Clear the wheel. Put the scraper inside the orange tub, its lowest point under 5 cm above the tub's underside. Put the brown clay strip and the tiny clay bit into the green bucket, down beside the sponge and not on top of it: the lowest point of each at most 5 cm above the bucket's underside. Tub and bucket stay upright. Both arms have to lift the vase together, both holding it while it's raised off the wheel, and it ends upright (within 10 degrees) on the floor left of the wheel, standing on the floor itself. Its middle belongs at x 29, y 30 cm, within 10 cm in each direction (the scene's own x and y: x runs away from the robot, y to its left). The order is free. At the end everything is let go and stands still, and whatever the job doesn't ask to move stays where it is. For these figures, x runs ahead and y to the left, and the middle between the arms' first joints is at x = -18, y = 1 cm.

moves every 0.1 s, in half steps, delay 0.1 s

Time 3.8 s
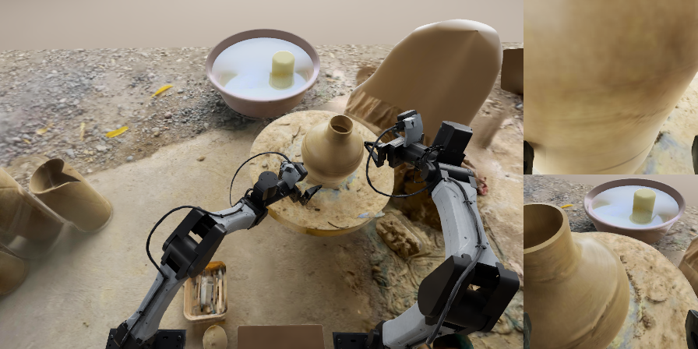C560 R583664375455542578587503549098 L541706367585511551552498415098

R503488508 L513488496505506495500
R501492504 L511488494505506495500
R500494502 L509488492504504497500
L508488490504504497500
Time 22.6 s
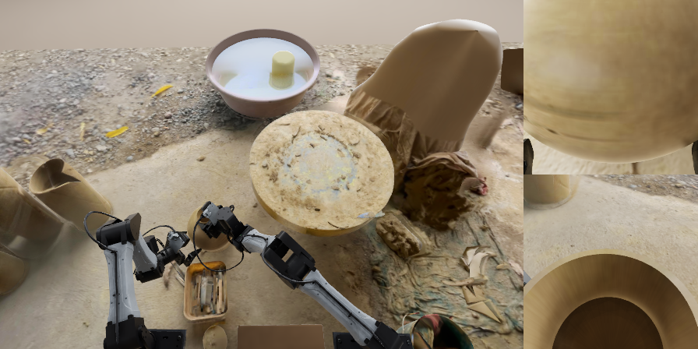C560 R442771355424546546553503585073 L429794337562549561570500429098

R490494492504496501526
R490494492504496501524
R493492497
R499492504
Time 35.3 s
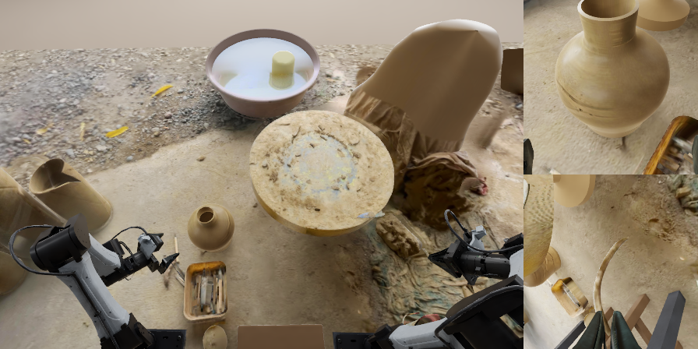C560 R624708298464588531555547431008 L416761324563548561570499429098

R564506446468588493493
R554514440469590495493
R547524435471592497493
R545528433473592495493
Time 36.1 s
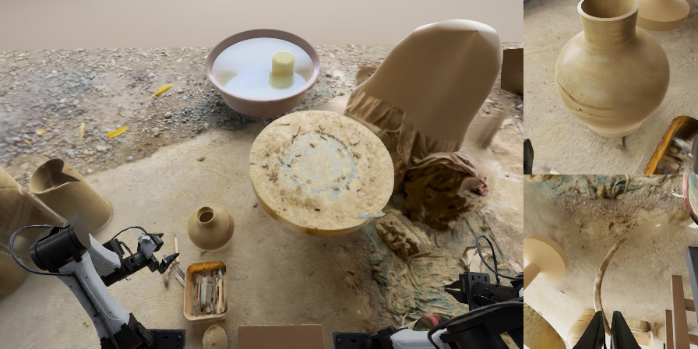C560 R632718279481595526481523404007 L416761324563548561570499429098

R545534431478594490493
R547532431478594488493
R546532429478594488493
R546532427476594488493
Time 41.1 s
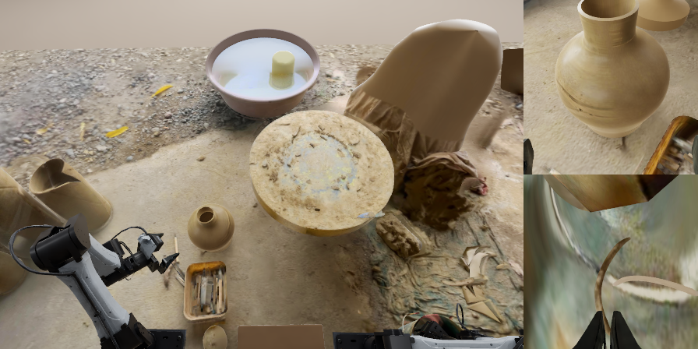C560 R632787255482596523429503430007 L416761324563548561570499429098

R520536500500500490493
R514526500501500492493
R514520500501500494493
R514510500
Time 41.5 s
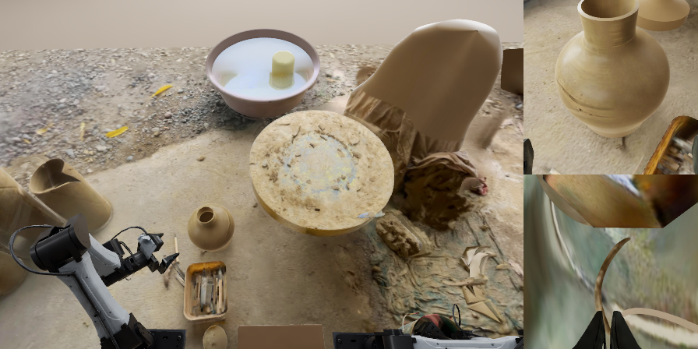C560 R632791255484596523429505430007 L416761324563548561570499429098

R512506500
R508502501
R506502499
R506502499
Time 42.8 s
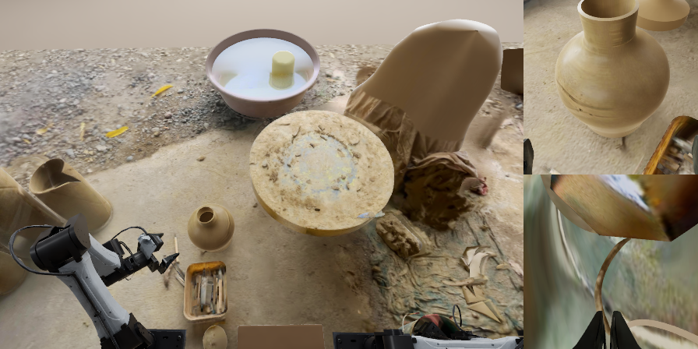C560 R634791254485596523429506430007 L416761324563548561570499429098

R500500502500500500520
R500500502500500500520
R500500500500500500516
hold
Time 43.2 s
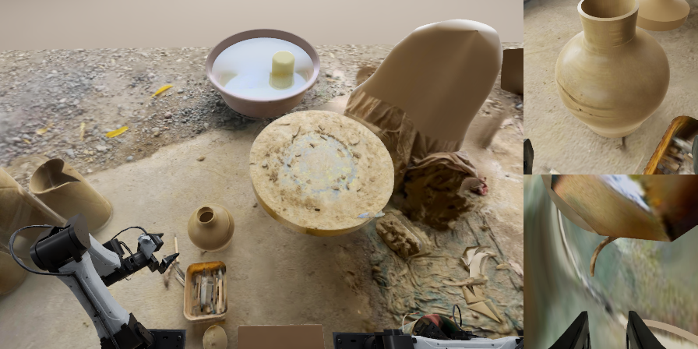C560 R634791254485596524429506430026 L416761324563548561570499429098

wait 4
R502486502
R504474501
R506448501
R511420502
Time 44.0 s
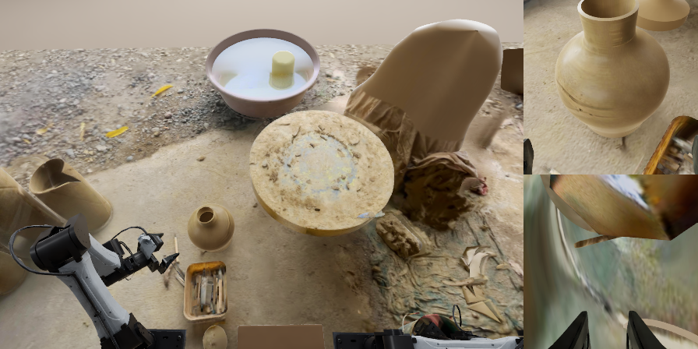C560 R633790254484596524429505430026 L416761324563548561570499429098

R519388503
R519372503
R507352503
R492338503
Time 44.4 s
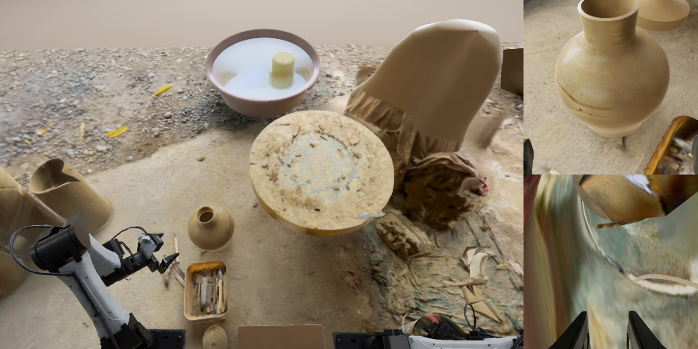C560 R638773254489597524429509430026 L416761324563548561570499429098

R481328509501496508500
R472326515502490510500
R462344539505468507500
R460360560509446505500
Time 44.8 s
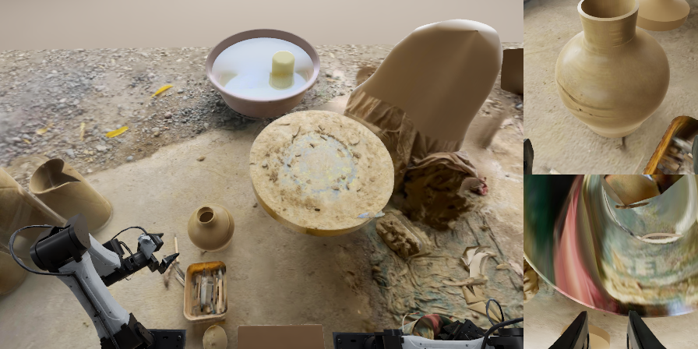C560 R640747255491597524432512428026 L416761324563548561570499429098

R460386582512426498500
R463402588515418495500
R467410587517414491500
R472410586518412487500
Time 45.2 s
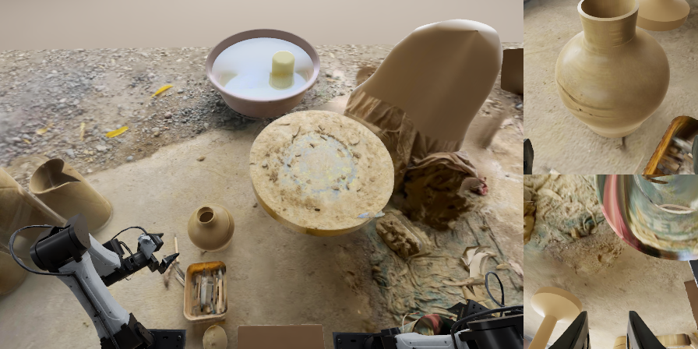C560 R636731271483595525470519407026 L416761324563548561570499429098

R477408587520412484500
R479408587521412482500
R472412586521412482500
R466416583521412482500
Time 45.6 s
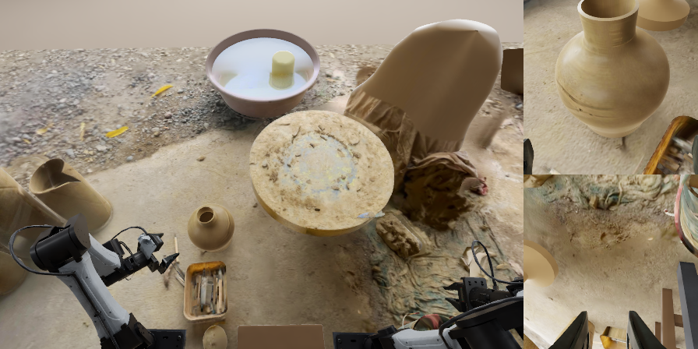C560 R634721283480595525509528404026 L416761324563548561570499429098

R455422579524410484500
R451428578526410483500
R442436573527412483500
R434440573531412482500
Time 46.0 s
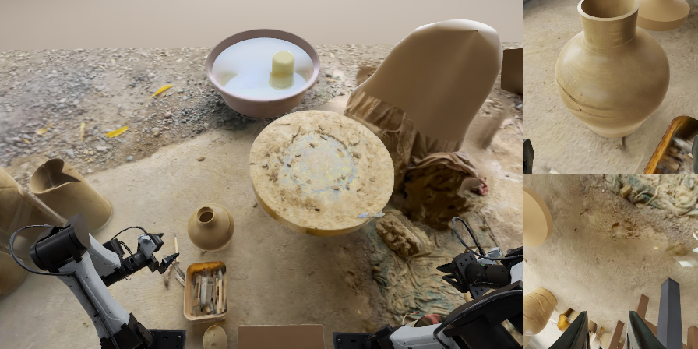C560 R626713297474593524556535425026 L416761324563548561570499429098

R425446570534412484500
R423450568536412484500
R416458567538412485500
R410464565538412487500
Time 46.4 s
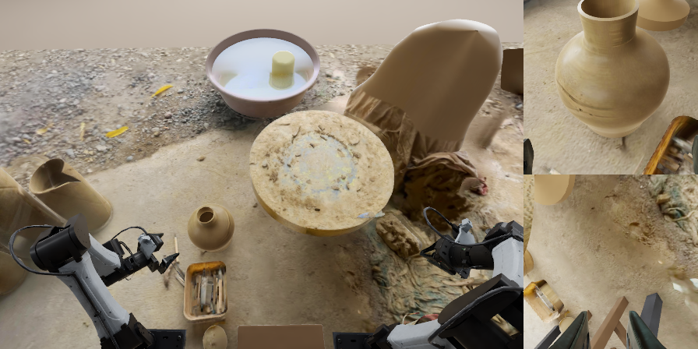C560 R614710306468592524584539462026 L416761324563548561570499429098

R404468566540412487500
R400472564541412489500
R399476562543414488500
R399478560543414490500
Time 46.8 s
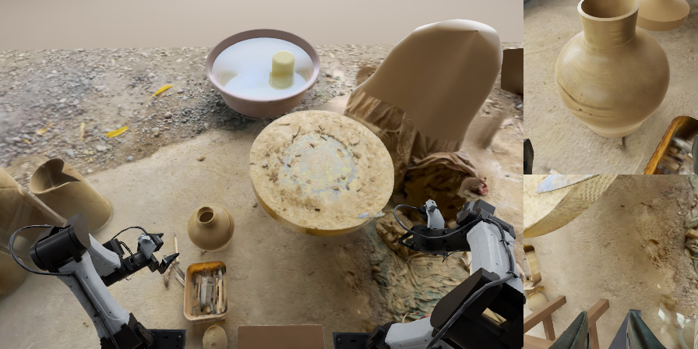C560 R601709315462590522592539503026 L416761324563548561570499429098

R401480560543414490500
R399482560541414491500
R402484564541414491500
R402484568539414493500
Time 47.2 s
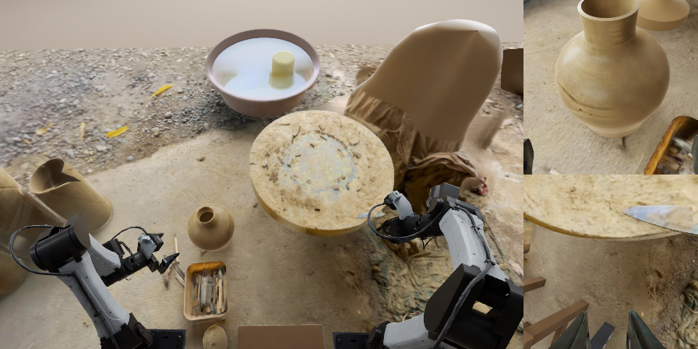C560 R584708322456588517582531548026 L416761324563548561570499429098

R403484570539414493500
R402484568540414495500
R398486567540414495500
R398490565538414495500
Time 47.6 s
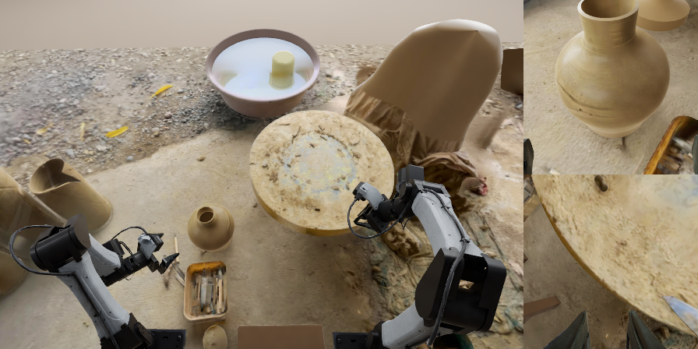C560 R570709332453588511554518582026 L416761324563548561570499429098

R403510560534426496500
R410528552528440497500
R434538538520460500500
R451536533514476502500
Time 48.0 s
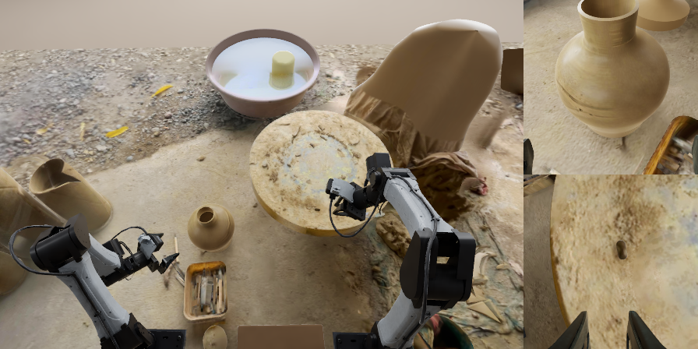C560 R555716339452588504521507597026 L416761324563548561570499429098

R469522530514488502500
R474512527513494502500
R479502520509496503500
R481500509504496501500
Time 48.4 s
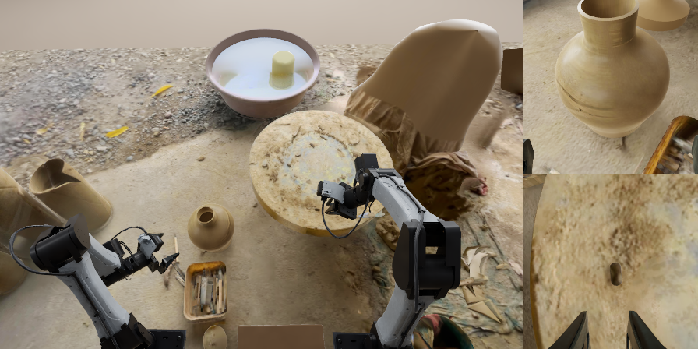C560 R553718342452587507519503598026 L416761324563548561570499429098

R487498504
R489494504
R489492504
R489492504
R489492504
R489492504
R489492504
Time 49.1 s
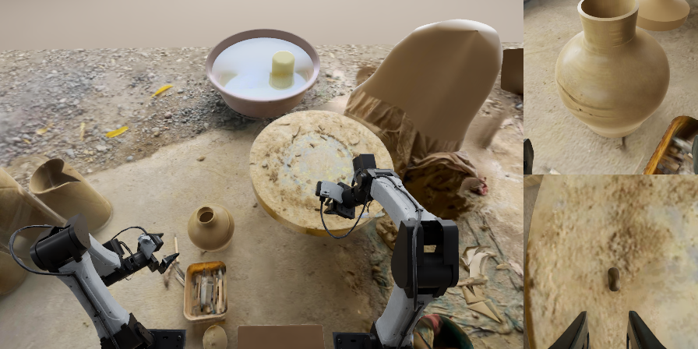C560 R552719342452588506518503598026 L416761324563548561570499429098

R493492505
R497492505
R499492506
R499492506
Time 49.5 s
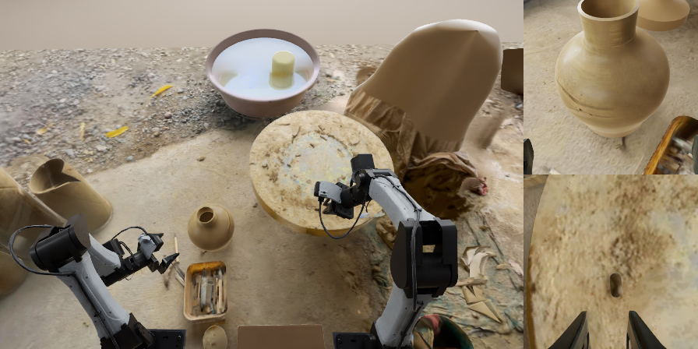C560 R551719342452587506517503598026 L416761324563548561570499429098

R499492504
R499494504
R499494504
R499494504
R499494504
R499494504
R499494504
R499494504
R498494502
R498496502
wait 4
R494502501500500502512
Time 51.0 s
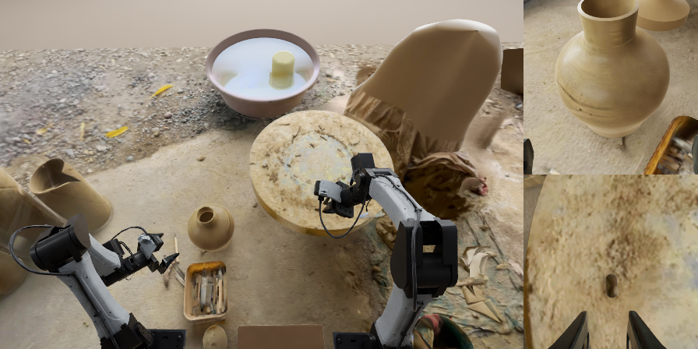C560 R551719343452587507517502598029 L416761324563548561570499429098

R490506500500500502512
R486510500500500502507
R484514499
R484518499
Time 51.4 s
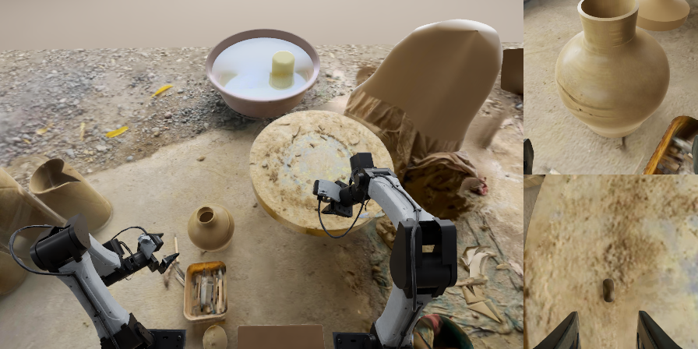C560 R550718344452587508516500599038 L416761324563548561570499429098

R485524497
R485528495
R486528492
R488530490494502501500
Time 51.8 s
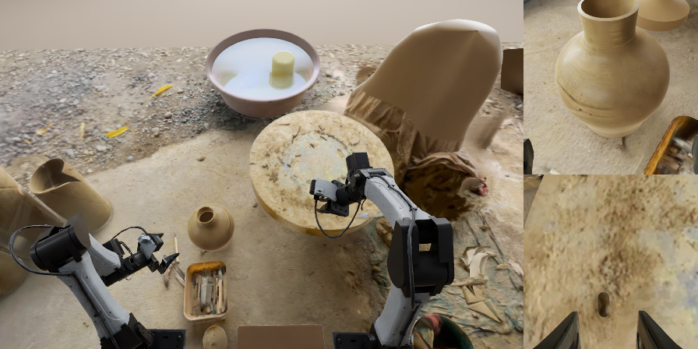C560 R547720345451587509516499599038 L416761324563548561570499429098

R492532489494502501500
R496536487494502499500
R496538487494502499500
R498532486494502499500
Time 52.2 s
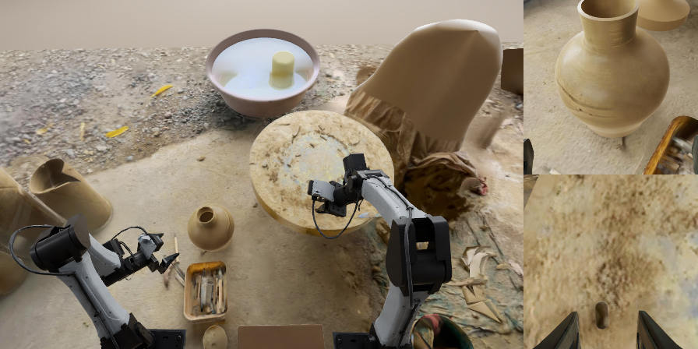C560 R546722345451587509516499599038 L416761324563548561570499429098

R500532486492502499500
R503532483491502497500
R507536481489502496500
R506536479489502496500
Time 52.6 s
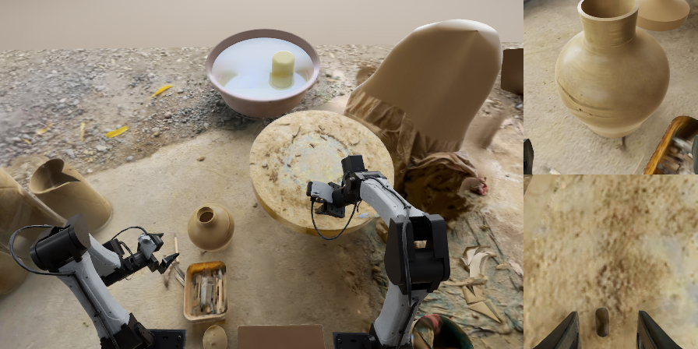C560 R546724345451587509516500599038 L416761324563548561570499429098

R508536476489502494500
R512536474489502494500
R514536473488504492500
R514538475488504490500
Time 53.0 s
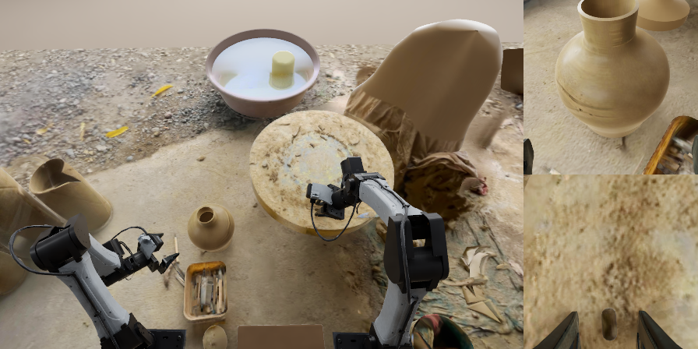C560 R546726344451587507516502599038 L416761324563548561570499429098

R514534477488504490500
R500500500500500500500
hold
R502500500
R502500498
R502500498500500500462
R502500498500500500462
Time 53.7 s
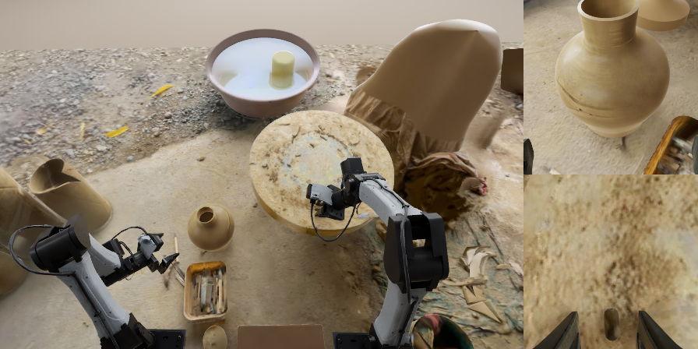C560 R546726344451587507517502599012 L416761324563548561570499429098

R502500498500500500483
R502500498500500500494
R502500498500500500494
R502500498500500500494
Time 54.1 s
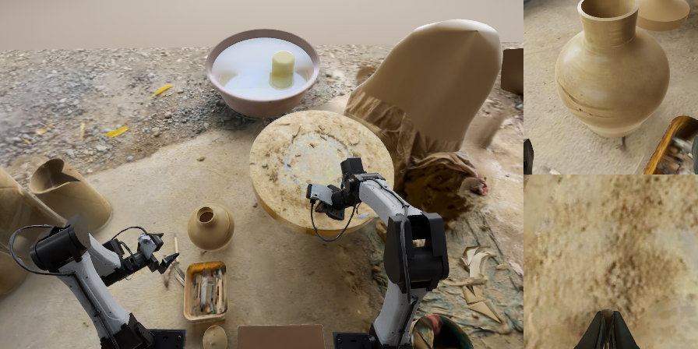C560 R546725343451587506517502599005 L416761324563548561570499429098

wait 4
R500484498
R500468498
R504436497498502500495
R506402499500504500495
R536382484496524499495
R566382462489544498495
R601420438477566498495
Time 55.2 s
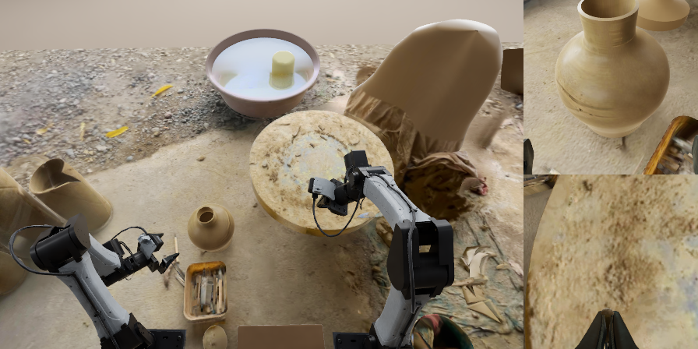C560 R549711343451587511523501597005 L416761324563548561570499429098

R623462424469578497495
R628498417463584496495
R626506419463586496495
R625502423467586496495
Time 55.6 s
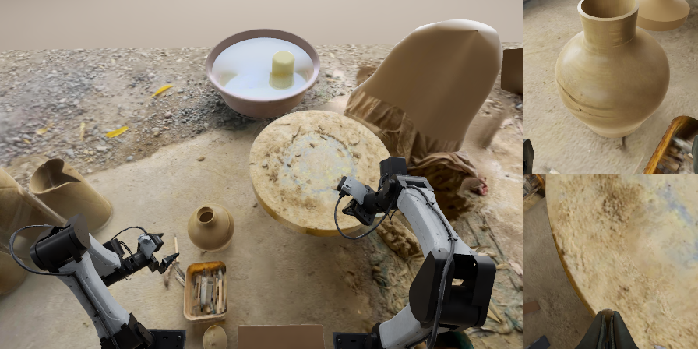C560 R568706332456588516559514580005 L416761324563548561570499429098

R627494427471586495495
R627494425469586495495
R625496423469586495495
R622500420467584496495
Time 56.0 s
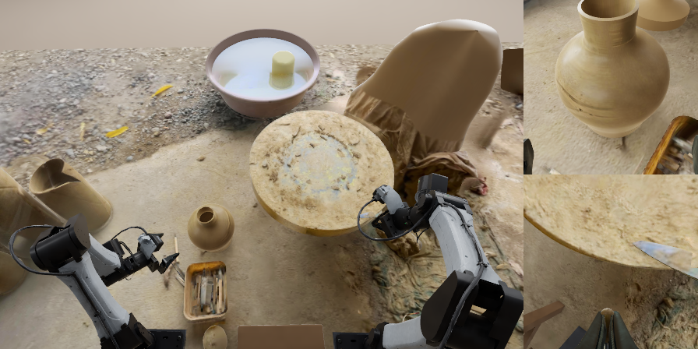C560 R592705321467591524589522539005 L416761324563548561570499429098

R619500416465584496495
R617500415465584496495
R615502413465584496495
R608502410467584496495
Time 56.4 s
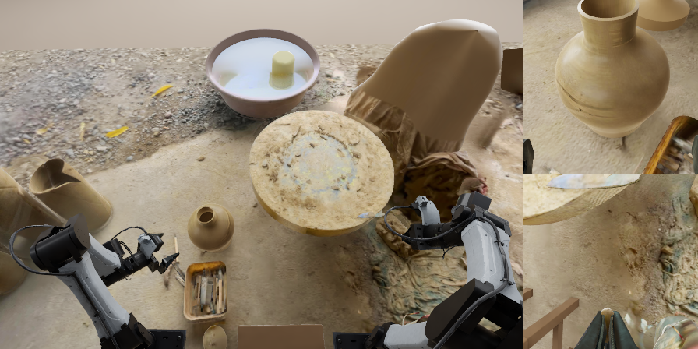C560 R608706311475594522597525500005 L416761324563548561570499429098

R602504411469584495495
R591510407469584497495
R582516402469586497495
R569526395469586499495
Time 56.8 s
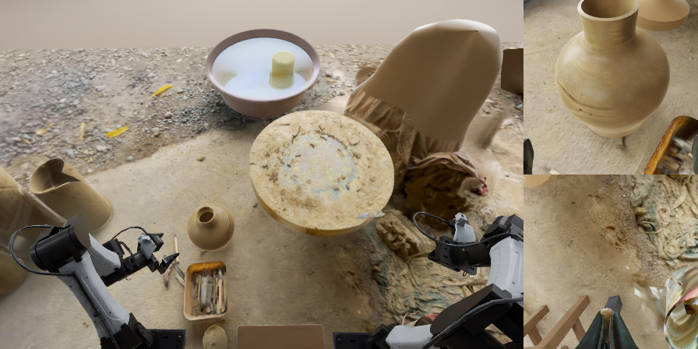C560 R625707296485597518585522451005 L416761324563548561570499429098

R557536386470586501495
R544546381470586501495
R538546380471586499495
R529550377473586499495
